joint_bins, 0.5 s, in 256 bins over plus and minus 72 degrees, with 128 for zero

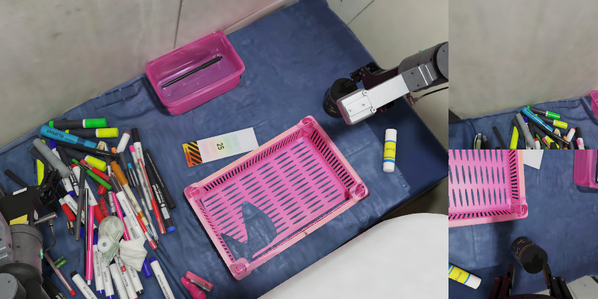R joints -38 56 25 -116 -21 10 63, 325 -376 135, 37 14 -92, 93 -9 36, 41. L joints 8 17 3 -126 -23 60 6, 462 206 221, 79 -14 -59, -17 -99 1, 70. Camera 124 51 900, 30 -19 -94, -54 -84 0

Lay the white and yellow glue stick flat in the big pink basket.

112 143 131 131 123 102 127 145 128 128 128 128 128 128 128 255
